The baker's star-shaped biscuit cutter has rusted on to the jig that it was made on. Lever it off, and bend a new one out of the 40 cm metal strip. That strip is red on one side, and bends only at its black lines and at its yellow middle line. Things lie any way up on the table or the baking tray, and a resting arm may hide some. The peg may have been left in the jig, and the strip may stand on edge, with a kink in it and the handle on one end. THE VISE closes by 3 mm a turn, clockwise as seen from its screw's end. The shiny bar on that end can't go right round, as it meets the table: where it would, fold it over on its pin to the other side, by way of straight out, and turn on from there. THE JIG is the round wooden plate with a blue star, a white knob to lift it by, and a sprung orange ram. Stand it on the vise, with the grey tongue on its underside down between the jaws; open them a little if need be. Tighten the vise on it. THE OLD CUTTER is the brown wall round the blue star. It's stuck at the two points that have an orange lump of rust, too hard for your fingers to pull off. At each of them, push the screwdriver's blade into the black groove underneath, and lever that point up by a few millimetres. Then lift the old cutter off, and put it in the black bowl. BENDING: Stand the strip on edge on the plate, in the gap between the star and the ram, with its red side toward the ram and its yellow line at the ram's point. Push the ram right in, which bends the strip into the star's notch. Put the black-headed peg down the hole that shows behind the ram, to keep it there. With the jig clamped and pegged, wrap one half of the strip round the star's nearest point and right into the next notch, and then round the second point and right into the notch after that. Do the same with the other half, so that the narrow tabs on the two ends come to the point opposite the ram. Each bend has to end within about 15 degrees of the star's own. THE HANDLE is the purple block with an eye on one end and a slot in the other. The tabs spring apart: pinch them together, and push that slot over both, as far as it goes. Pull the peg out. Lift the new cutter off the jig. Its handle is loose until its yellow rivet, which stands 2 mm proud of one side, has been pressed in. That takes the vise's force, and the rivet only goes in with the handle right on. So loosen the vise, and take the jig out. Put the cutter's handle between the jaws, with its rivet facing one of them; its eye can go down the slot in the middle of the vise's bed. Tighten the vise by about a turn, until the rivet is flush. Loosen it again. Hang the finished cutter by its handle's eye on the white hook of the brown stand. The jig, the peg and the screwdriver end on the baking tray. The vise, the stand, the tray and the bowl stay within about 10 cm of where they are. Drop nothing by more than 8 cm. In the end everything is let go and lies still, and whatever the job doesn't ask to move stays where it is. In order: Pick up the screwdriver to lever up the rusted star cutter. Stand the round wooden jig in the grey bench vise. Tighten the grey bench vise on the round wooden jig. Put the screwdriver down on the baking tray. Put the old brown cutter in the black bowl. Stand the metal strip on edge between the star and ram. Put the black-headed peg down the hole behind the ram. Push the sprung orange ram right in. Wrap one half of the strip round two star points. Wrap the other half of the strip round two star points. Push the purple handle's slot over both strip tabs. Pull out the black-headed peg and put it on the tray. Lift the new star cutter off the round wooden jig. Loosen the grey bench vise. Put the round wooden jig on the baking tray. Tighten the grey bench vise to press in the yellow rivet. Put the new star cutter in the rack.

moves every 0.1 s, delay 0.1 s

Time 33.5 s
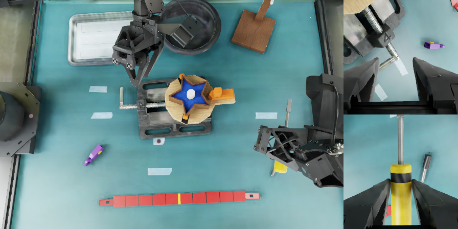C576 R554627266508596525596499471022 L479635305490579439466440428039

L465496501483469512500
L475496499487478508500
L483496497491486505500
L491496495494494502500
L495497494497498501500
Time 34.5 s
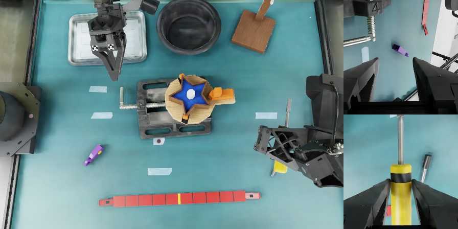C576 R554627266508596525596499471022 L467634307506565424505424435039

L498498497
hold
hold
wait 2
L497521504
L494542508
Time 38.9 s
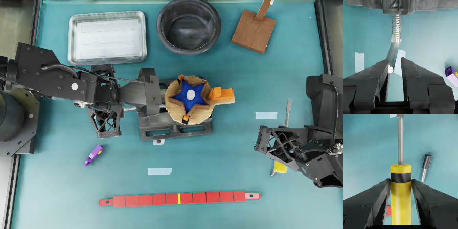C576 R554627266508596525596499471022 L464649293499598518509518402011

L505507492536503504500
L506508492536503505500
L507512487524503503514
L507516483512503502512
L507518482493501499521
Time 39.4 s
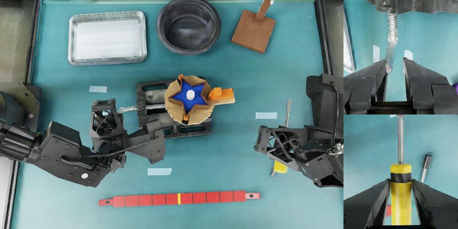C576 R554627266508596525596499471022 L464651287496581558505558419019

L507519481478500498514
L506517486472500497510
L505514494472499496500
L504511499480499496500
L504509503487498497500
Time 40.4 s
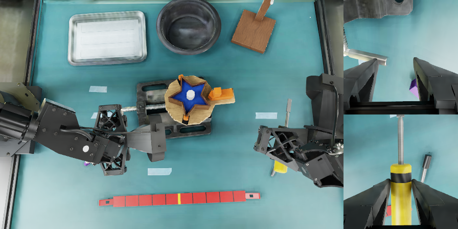C576 R554627266508596525596499471022 L466658277499598522505522403040

L501505509
L501505509
L501505509
L501505509
L501505509
L501505510
L501506508
L502507508
L502508508
L502509507
L502510507
L502510507
L501510507
L501509507
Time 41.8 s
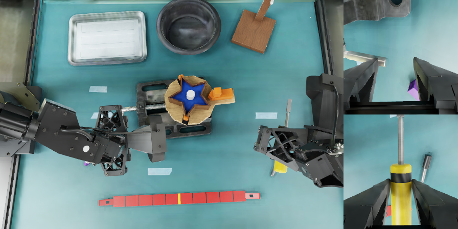C576 R554627266508596525596499471022 L466658277500598521505521402040

L500509508
L500509508
L501509507
L500509508
L501509508
L501509508
L500511507
L501513507
L501514506
L501514506
L501514507
L501514507
L500512507
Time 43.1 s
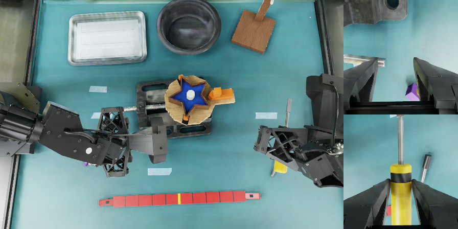C576 R554627266508596525596499471022 L467660276500598521505521402040

L499510507
L499510508
L499509508
L499510508
L499507507
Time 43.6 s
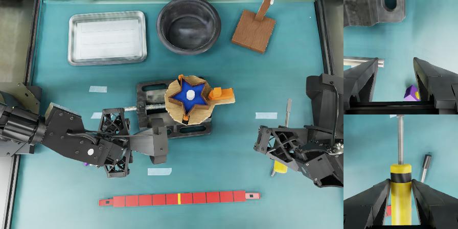C576 R554627266508596525596499471022 L467661276500598521505521402040

L499507508
L499506507
R481501511499499500490 L499503504
R463502521498498500490 L499499500
R449503531 L499487500
R446503535499500502490 L500475501501500500500
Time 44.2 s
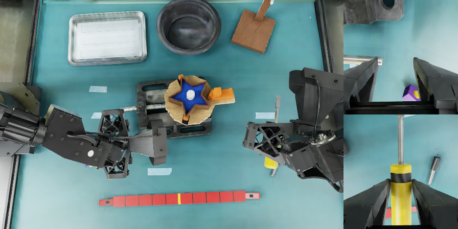C576 R547628270508597524597498474022 L466661275499598522505522402040

R446503533499499502490 L489464501497506496500
R446503532498498502490 L478457498493512492500
R446503533 L465457495491517491500
R446502534498499501490 L458459494491519491500
R451501531 L455461494490519490500
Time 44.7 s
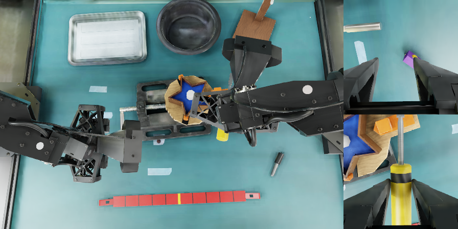C576 R524630284507597522597498478022 L457645272509599512490513401040

R456500527499499502490 L454461494490519490500
R468499520 L458466495491518492500
R478497514 L462471495492516493500
R488496508 L473481498495511496500
R493495505 L482489500497507498500
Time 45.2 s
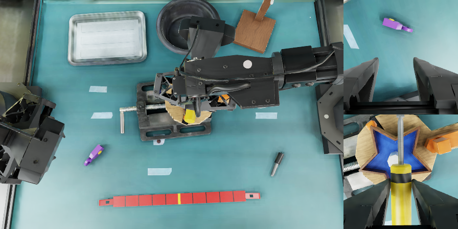C576 R510632293506598521598498479022 L438628268524597491463500407040

R496495504 L492497502
R498495503 L498502503
R498496503 L501504504
R498495503 L502505504
R498495503 L502505504
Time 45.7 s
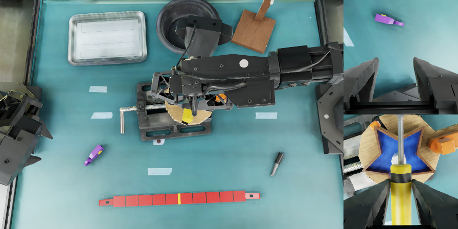C576 R509632294506598521598499479022 L435625267525596487458498409040

R499497503 L502505504
R499497501 L502504504
R500498500 L502503503
R500498500 L502502503
R500498500 L501501502
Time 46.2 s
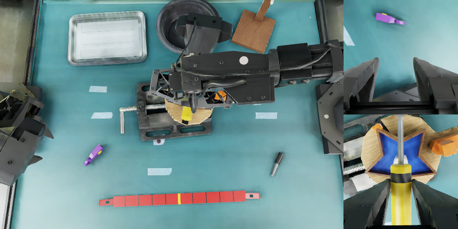C576 R509631294505598521598499479022 L435626267524596488458499409040

R500498500
hold
R500498500
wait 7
R496501480498500500490
R492501460
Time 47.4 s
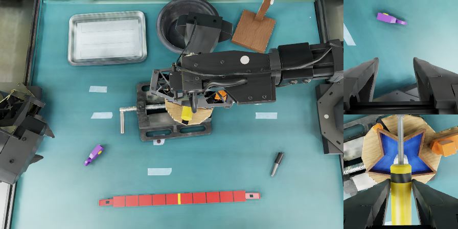C576 R508631294505598520598500478022 L435626268524596488458499409040

R489503443497500499490
R489509434497498498490
R490511434497498498490
R490510437497499498490
R490512442497499498490
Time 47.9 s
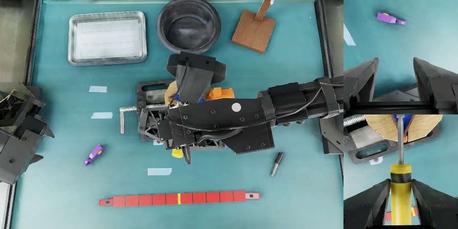C576 R503629272503599516597501477022 L435626268524596488458499409040

R491515446498499498490
R495527462
R499536477
R501541490501500497490
R504544498502500497490
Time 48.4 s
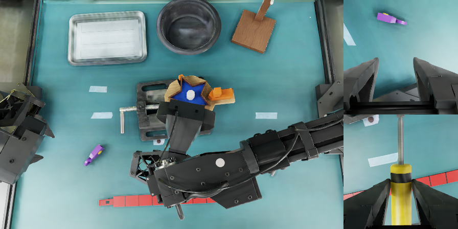C576 R498636256502599513598501478022 L435626268524596488458499409040

R506538504503500496490
R507530508503500497490
R507524509503500497490
R506521508503500497490
R506516507502501497490
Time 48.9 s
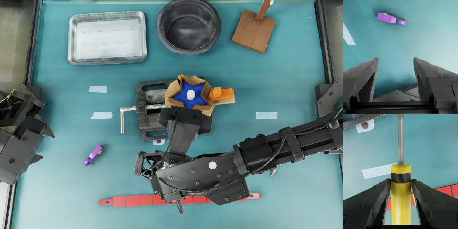C576 R499645257503599516598500478022 L435626268524596488458499409040

R505512505502500497490
R505511503501500497490
R504510502501500497490
R505511502501500497490
R505510502501500497490
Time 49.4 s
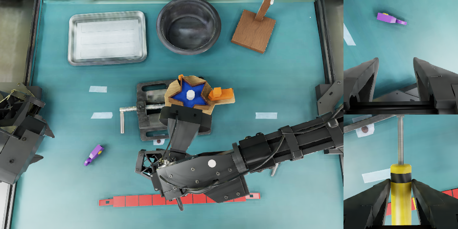C576 R499646258503599516598500478022 L435626268524596488458499409040

R504509501
R503506501
R502504501
R502503500
R501502500
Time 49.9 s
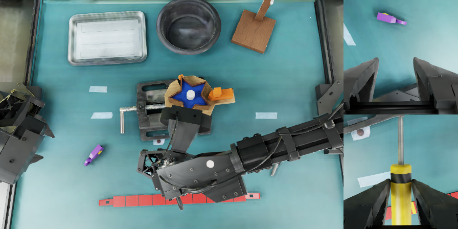C576 R500648259505598517598499478022 L435626268524596488458499409040

hold
hold
hold
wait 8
R499502501497500501490
R500503503495501501490
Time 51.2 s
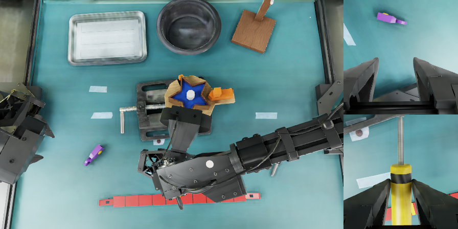C576 R500649259506598517598498478022 L435626268524596488458499409040

R500501507496501501490
R501497510
R501493510
R500491509
R499490506
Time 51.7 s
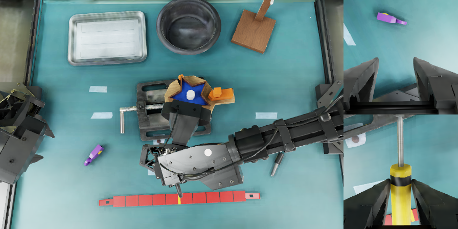C576 R501652262507599513598496478022 L435626268524596488458499409040

R499490503
R499490501
R499490501
R499490501
R499490501
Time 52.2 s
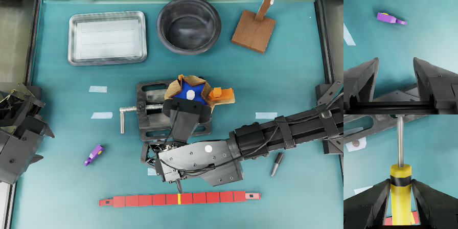C576 R501652263507599513597496478022 L435626268524596488458499409040

R498491500
R498493500
R498495501
R498497501
R499497501
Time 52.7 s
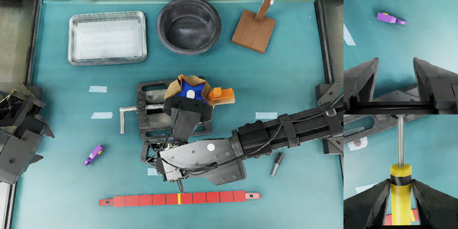C576 R501651263506599513597497478022 L435626268524596488458499409040

R499498501
R499499501
hold
hold
R499494502492500502490
R499488503485500504490
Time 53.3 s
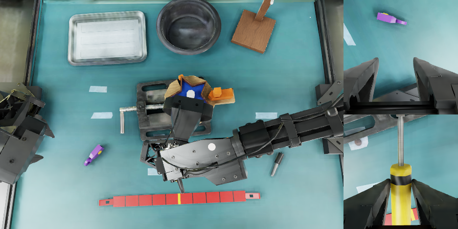C576 R501650263505599512598498478022 L435626268524596488458499409040

R500484506480501504490
R501484507479501504490
R502485508479502504490
R502486509479502504490
R502485511479502504490
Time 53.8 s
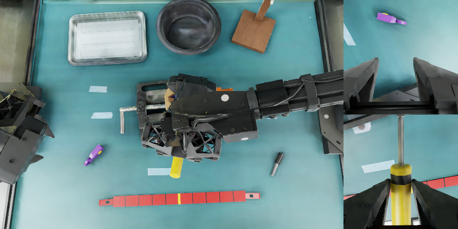C576 R502642265498599483598499479022 L435626268524596488458499409040

R501485513478502504490
R501491510485503502490
R500497507493503501490
R500501505498502500490
R500503503
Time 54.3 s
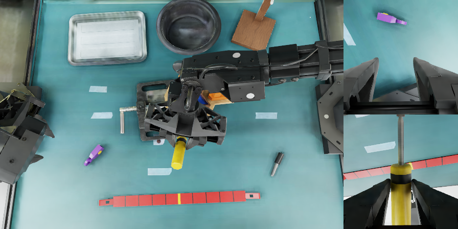C576 R502637267492593463598500479022 L435626268524596488458499409040

R500504503
R500505503
R500504503
R500504502
R500504502
